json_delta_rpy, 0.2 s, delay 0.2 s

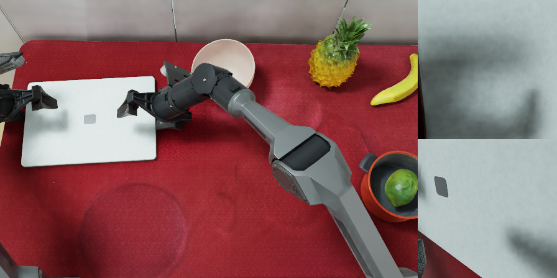R 398 165 48, -3 72 -70, 5 -69 -72, 99. L 424 409 37, 24 -45 -86, 6 -88 47, 100. Camera -10 11 961, 37 0 -93, 1 -100 0

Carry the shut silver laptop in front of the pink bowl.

{"right": {"position": {"x": 0.1, "y": 3.3, "z": 2.2}, "grip": 1.00}, "left": {"position": {"x": 0.2, "y": -4.7, "z": 2.2}}}
